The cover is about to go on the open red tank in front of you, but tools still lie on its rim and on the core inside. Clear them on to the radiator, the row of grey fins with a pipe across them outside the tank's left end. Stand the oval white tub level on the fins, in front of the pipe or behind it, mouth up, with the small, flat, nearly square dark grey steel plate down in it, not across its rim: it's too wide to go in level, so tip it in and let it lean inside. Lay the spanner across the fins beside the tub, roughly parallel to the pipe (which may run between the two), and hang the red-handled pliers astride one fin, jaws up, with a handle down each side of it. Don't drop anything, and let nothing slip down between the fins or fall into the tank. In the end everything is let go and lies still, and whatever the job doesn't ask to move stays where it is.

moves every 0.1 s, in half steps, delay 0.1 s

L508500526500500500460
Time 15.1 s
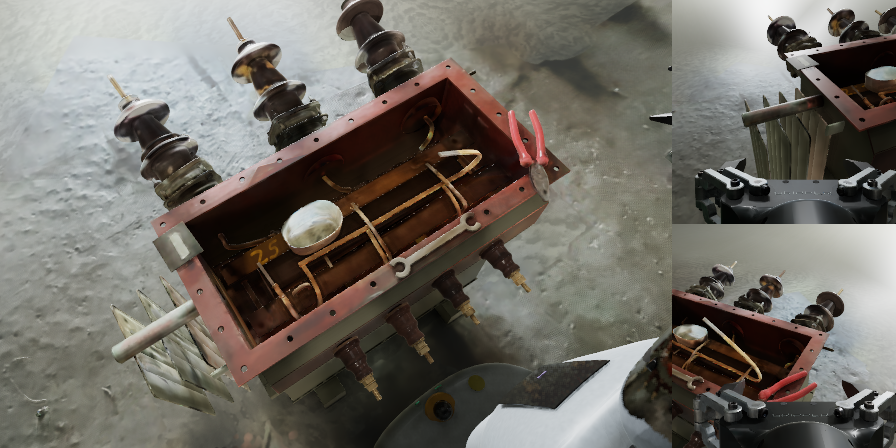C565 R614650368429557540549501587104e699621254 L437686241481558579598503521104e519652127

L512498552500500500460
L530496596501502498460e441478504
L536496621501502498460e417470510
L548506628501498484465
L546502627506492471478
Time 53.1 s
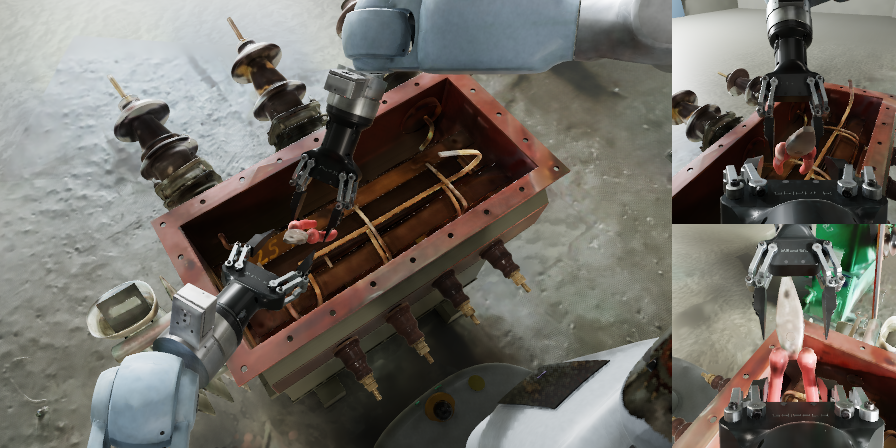C565 R486676323466564431411501545055e595600352 L483667320540547579589502454069e455615171

L513518520
L509512512
L506508509
L504504505
hold
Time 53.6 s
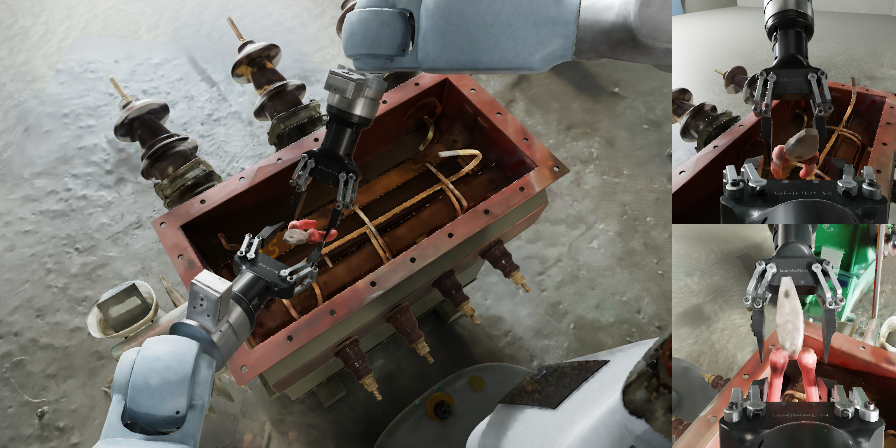C565 R486676323466564431411501545055e595600352 L486670323540548578589501454069e453610177

hold
hold
hold
L500500500500500500460
L500500500500500500460
L500500500500500500460
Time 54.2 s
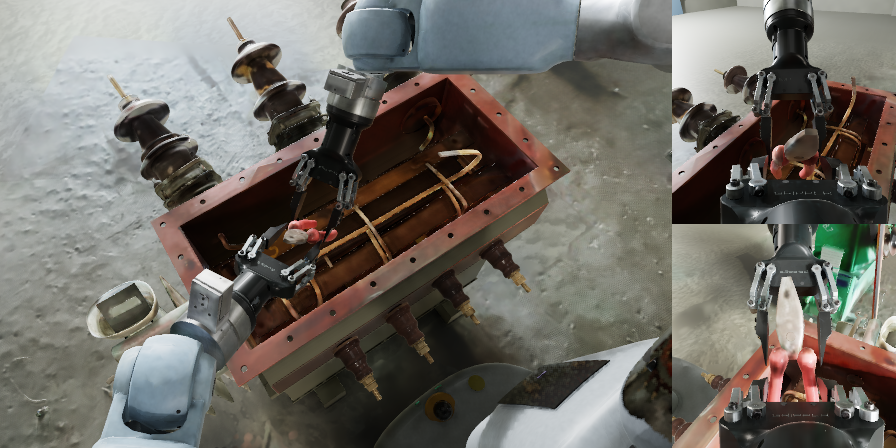C565 R486676323466564432411501545055e595600352 L486670323540548578589501453052e453609177

L499500502500500500460
L499500502500500500460
L498500499500500500460
hold
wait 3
R501500498500500500514
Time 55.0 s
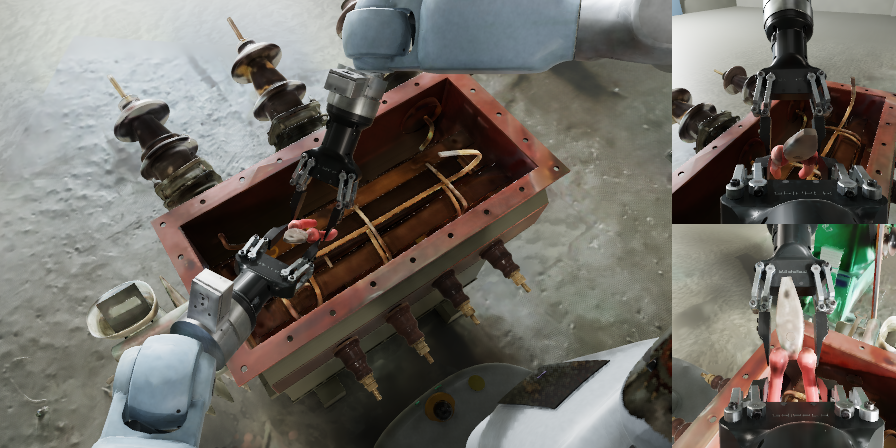C565 R486676323466564431411501545055e595600352 L486670323540547578588501453052e453609177

R500500500500500500513
R500500500502500501511
L503494502
L503494502
R501504503 L503496502
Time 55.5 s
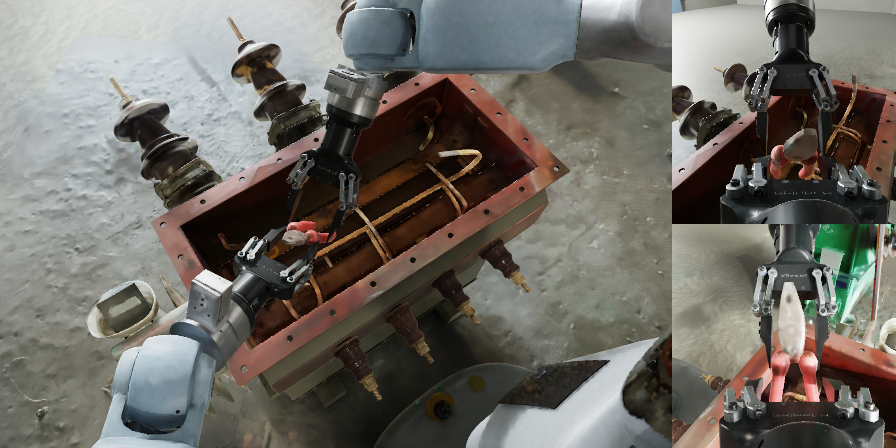C565 R486675322466564431411500545067e595600352 L485671323540548578589501454052e453609177

L502496501
R505492510
R509482520
R525468536500504500500 L487494499498496499490
R537460546500506500500 L471488498496494500490
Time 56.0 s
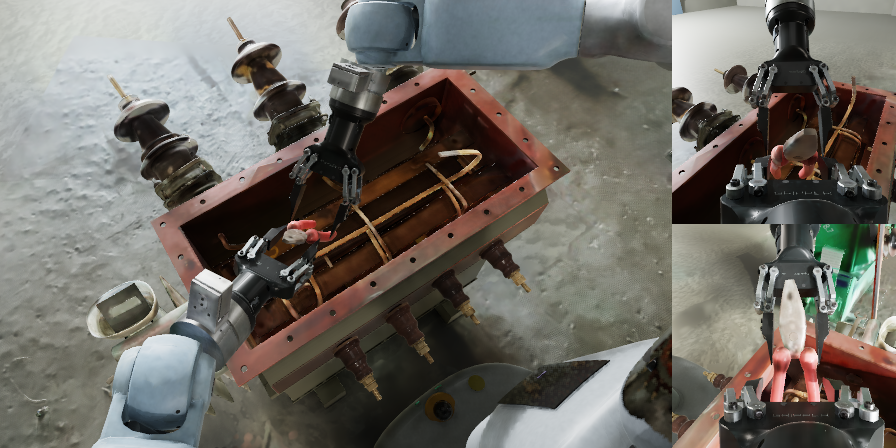C565 R489672326466565432411500545067e600599351 L485670323540548578589501454052e454609176

R568458554501514498500 L442478495491488499490
R591462551501520498500 L420472493487482499490
R611464552503526499500 L392468485482472498490
R619466547502528497500 L378468474478466498490
R622466542502530497500 L373478459475460499490
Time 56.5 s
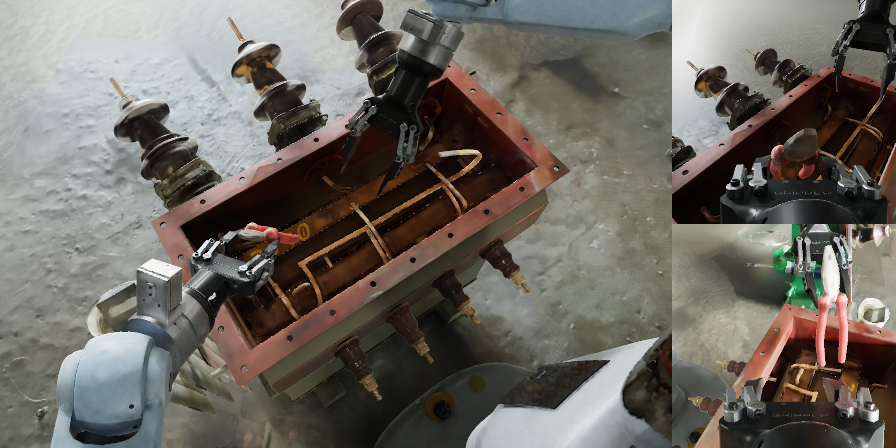C565 R512663341454566441422501562067e627595349 L464664319526559576596493472052e457606173

R621468544504532498500e658520461 L376490449472458499490
R622468542502532497500e655538455 L385504436472458499490
R619466540501532498500 L388510431472456499490e560374506
R619466540503532499500 L387518416468454502490e570362520
R619466543503532499500 L387522409469454504490
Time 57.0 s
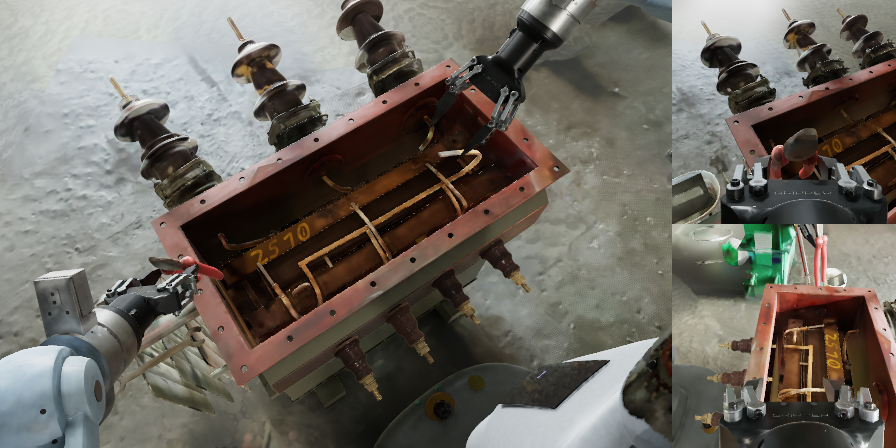C565 R544655354441569459445501583067e663604338 L436665303500577564599489513052e466592171

R619464543503530499500 L401530401474456505490
R618464545503530499500 L414534395475458506490e557428519
R601466539502524501500 L436542395481462507490e554440512
R583468533502516504500 L447548399488466509490
R559476527502512501500 L471564428492476505490
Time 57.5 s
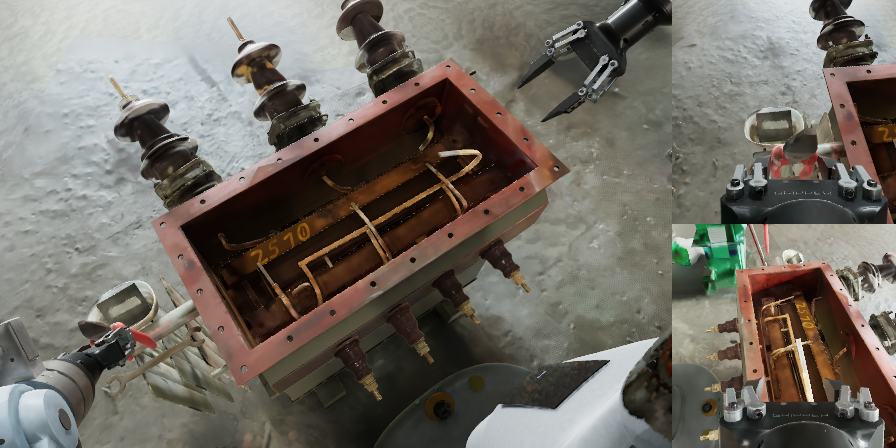C565 R573649365434571475465500594067e683622326 L416674278476586545587499549052e478575176

R541482521502508501500 L486568461496484502490e508476529
R523488512 L499556483498492499490e505470545
R511494509 L499546483
Re502474489 L498524492
Re502474489 L499510494e501494510
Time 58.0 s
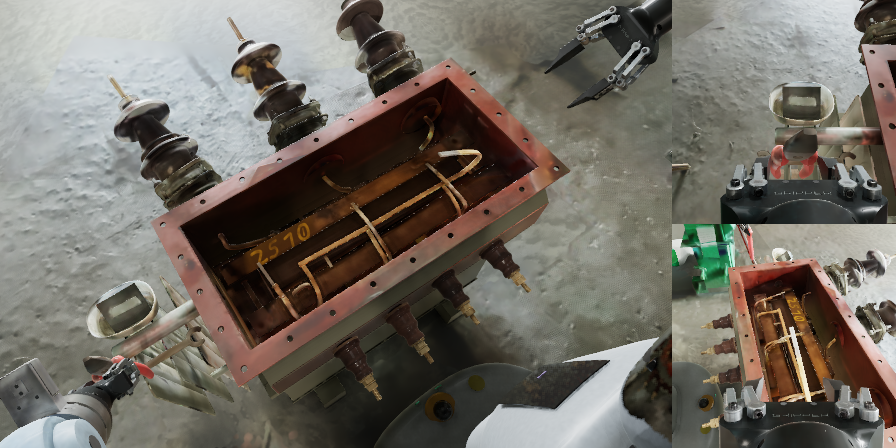C565 R578646367433571477468500595067e686622322 L415686274472586542584500555052e479572179

R502500504 L496502495e505492508
L497502493
L497502493
L496502495
L497500498
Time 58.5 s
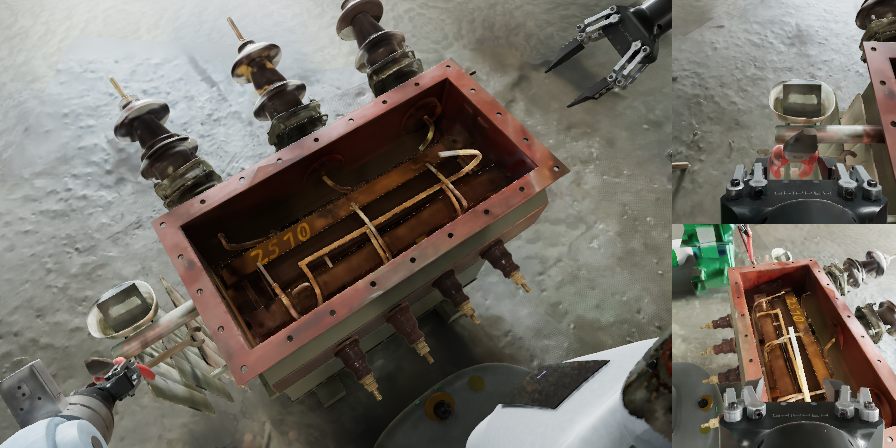C565 R578647367433571478468500595067e686619321 L415686273472586542584500555052e479571180

hold
hold
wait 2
L501510498
L504522498
L506544499
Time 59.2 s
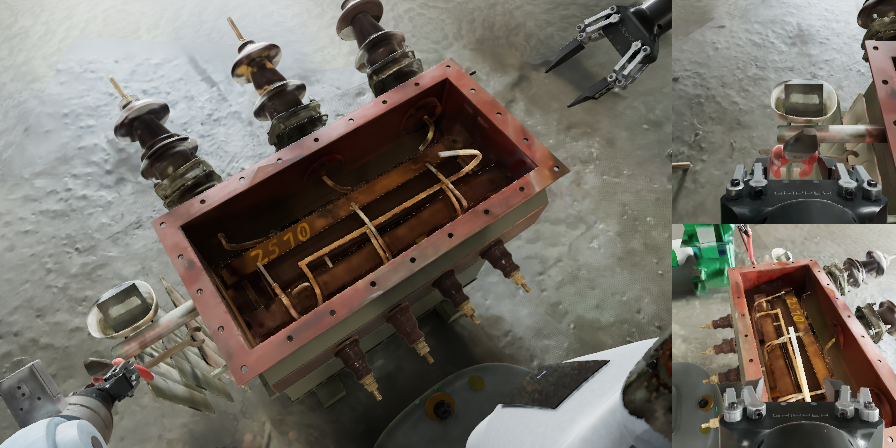C565 R578646367433571478469500595067e686619320 L414688273472586542584501555052e478572181

L507560500e476506527
L506570499e468514529
L505576496
L507574497
L507570500
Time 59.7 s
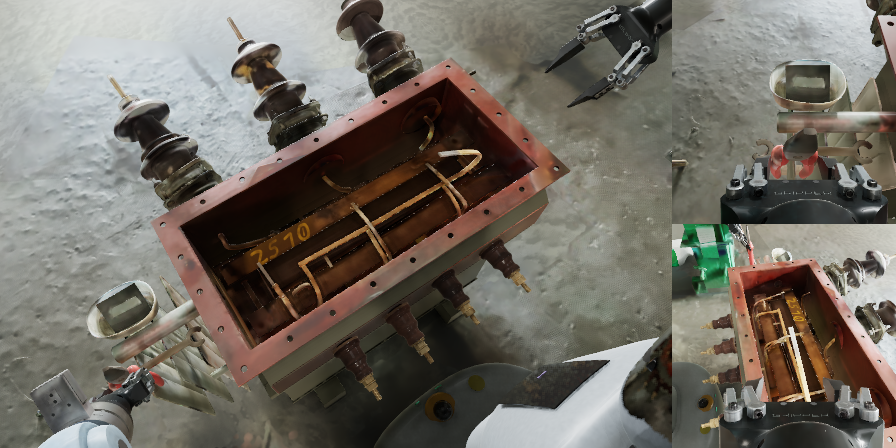C565 R578646367433571478469500595067e686619320 L415704273472586542584501555052e471576185

L504558500
L504550500
L501536503
L501528503
L499520502
